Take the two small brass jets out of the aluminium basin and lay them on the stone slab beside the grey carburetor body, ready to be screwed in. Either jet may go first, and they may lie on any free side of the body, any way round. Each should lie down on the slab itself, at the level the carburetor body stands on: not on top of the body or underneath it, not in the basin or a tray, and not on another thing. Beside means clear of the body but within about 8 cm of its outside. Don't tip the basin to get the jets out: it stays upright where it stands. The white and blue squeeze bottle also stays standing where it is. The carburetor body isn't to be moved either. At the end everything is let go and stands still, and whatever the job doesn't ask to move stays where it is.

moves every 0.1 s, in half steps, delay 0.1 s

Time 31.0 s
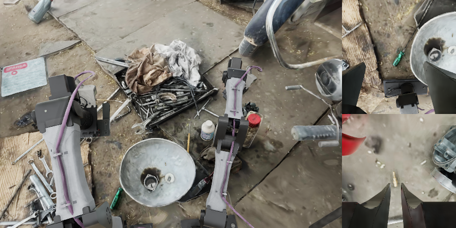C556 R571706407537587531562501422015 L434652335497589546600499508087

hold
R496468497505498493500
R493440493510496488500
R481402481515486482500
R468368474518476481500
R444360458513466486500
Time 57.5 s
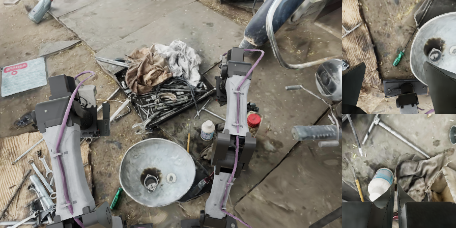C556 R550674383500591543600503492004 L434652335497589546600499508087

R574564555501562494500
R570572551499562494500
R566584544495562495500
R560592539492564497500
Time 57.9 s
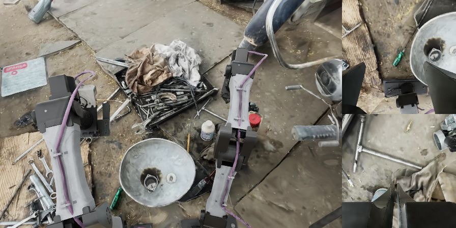C556 R558681391512589543594504466004 L434652335497589546600499508087

R553600532490560496500
R547600524490556496500
R541592519492548497500
R536580512493536495500
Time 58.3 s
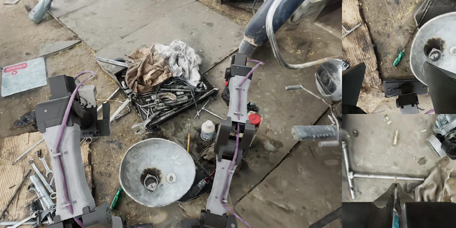C556 R563693396521591536582503443004 L434652335497589546600499508087

R532574505493524495500
R527574498491516494500
R522578492489512496500
R520574489487510496500
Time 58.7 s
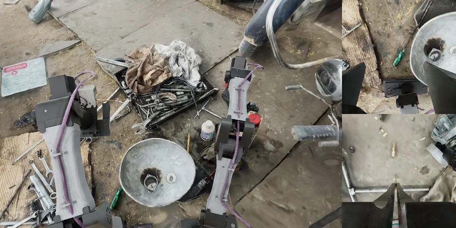C556 R565698399524590536577505436004 L434652335497589546600499508087

R520568489487510496500
R520564491489510494500
R520570489487510494500
R521572485485508495500
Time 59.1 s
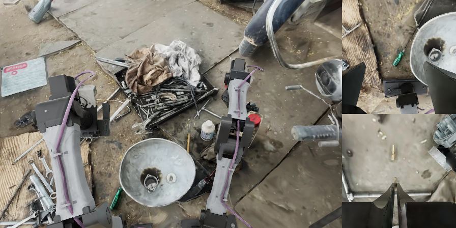C556 R566701399524590536576505435004 L434652335497589546600499508087

R520564487487508496500
R518560487487508496500
R517558487487508496500
R517556487487506496500
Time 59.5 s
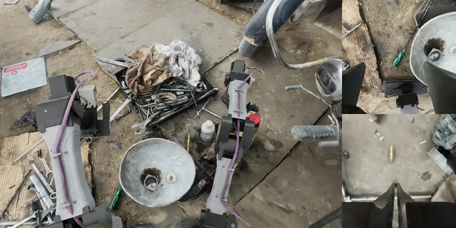C556 R566702399525590535575505434004 L434652335497589546600499508087

R517556487487506496500
R517556487487506496500
R515548486489506496500
R512528492492504497500
R507506497
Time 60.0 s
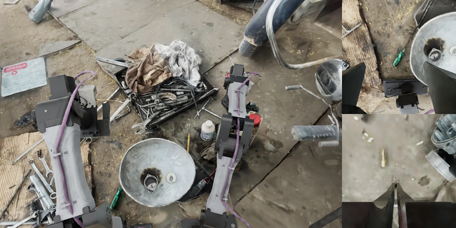C556 R567709398526592530574501433004 L434652335497589546600499508087

R504496503
R500494502
R499494504
R499494504
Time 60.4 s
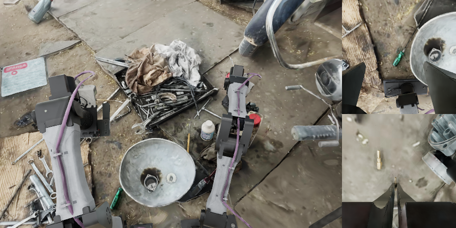C556 R568710397528592529573499432004 L434652335497589546600499508087

R499494504
R499494504
R499494504
R499494504
R500496502
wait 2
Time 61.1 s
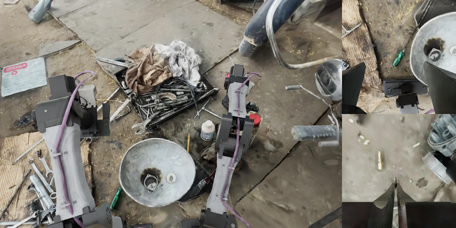C556 R568710398528592529573499432004 L434652335497589546600499508087

hold
R498506500
R498512500
R498512500
R498516498
R497522495
R497526493
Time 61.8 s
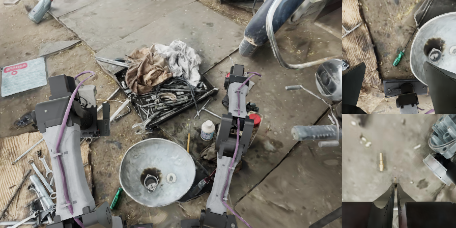C556 R569709399528591531573500432004 L434652335497589546600499508087

R496530489
R496530489
R496528489
R496528489
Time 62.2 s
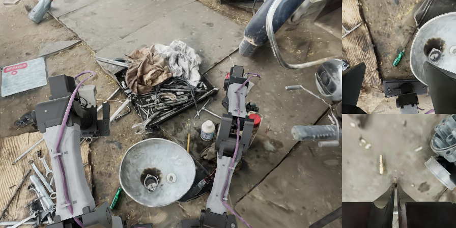C556 R569711399528591531573500432004 L434652335497589546600499508087

R496530489
R500500500500500500500
R500500500
hold
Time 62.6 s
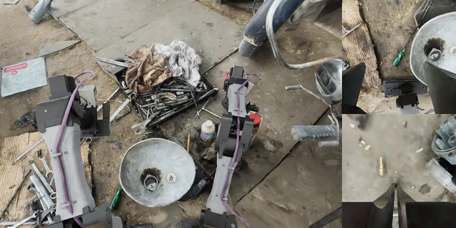C556 R569712399528591531573501432004 L434652335497589546600499508087

hold
R500500500500500500514
R500500500500500500513
R500500500500500500508
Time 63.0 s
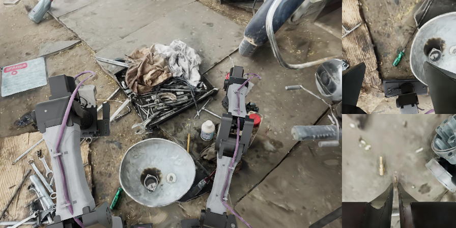C556 R569712399528591531573500432012 L434652335497589546600499508087

R500498500
R500488500
R500476500502500498500
R496452501507500495500
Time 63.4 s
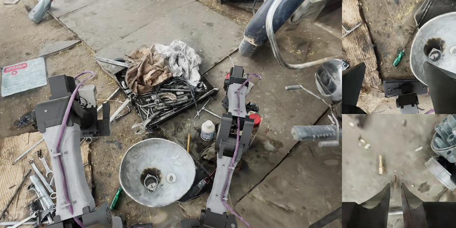C556 R569711399528591531573500432016 L434652335497589546600499508087

R492432499507500493500
R482400497512500492514
R476372500518500489514
R460356497520500487540
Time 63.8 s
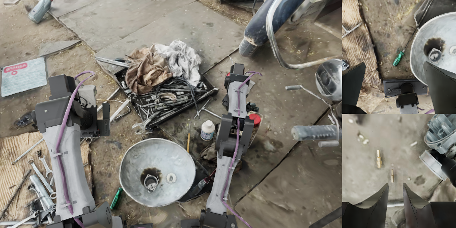C556 R568707397529591528573498432026 L434652335497589546600499508087

R448344495523500486540
R448356495524500488540
R453376492522502488523
R467406490516502491512
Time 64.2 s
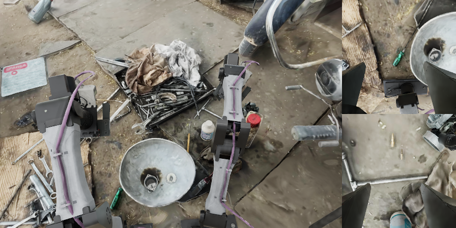C556 R561690396533588534574499433080 L434652335497589546600499508087

R477428490514502492500
R487442494513502494500
R491452494511502496500
R491454494511500496500
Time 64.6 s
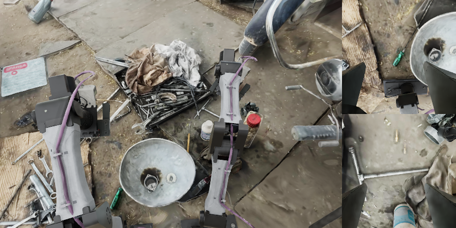C556 R558686396535587535573498432087 L434652335497589546600499508087

R491454494511500496500
R491454494511498496500
R491454494511498496500
R491460494509498497500
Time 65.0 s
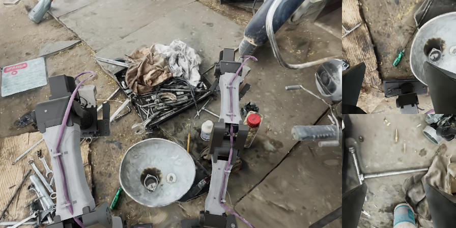C556 R558684395535586536573499432087 L434652335497589546600499508087

R494478497
hold
R500510500
R500510500
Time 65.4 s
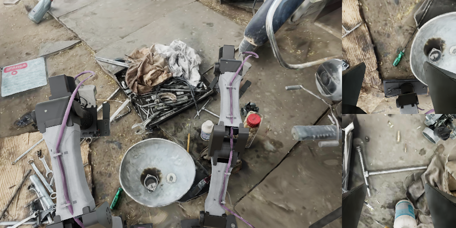C556 R557679395536584540573501432087 L434652335497589546600499508087

R500510500
R500510500
R500508500
R500508500
R500508500
R500508500
R500508500
R500508500
R500508500
R500508500
R500508500
R500508500
R500508500
R500508500
R500506500
R500506500
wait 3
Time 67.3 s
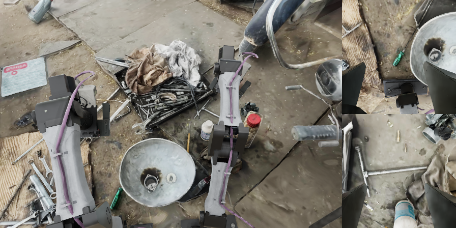C556 R557679395536585539573500432087 L434652335497589546600499508087

hold
hold
hold
hold
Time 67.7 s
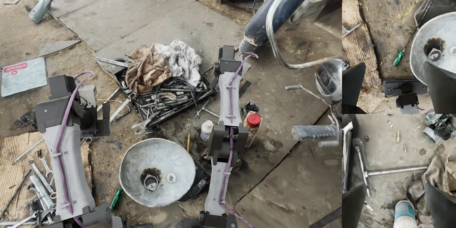C556 R557679395536585539573500432087 L434652335497589546600499508087

hold
hold
hold
hold
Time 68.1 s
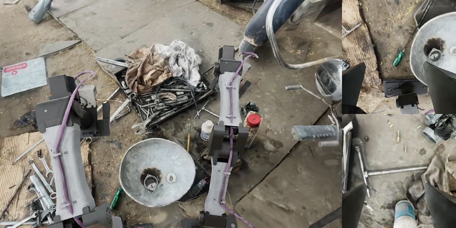C556 R557679395536585539573500432087 L434652335497589546600499508087

done
